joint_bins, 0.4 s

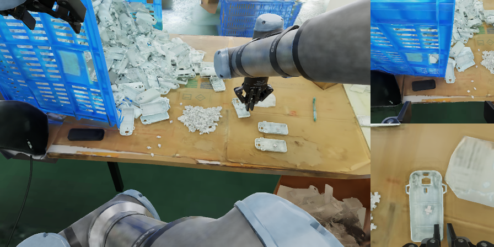R joints -69 -122 -95 -54 90 6, 643 -144 34, -1 0 -100, 26 -97 -1, 13. L joints -45 -52 -109 -86 71 41, 371 308 441, 49 3 -87, 0 -100 -3, 88. Camera -119 2 714, 69 7 -72, 11 -99 1

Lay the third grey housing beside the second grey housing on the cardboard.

128 127 128 130 128 128 37 128 128 128 128 128 128 255
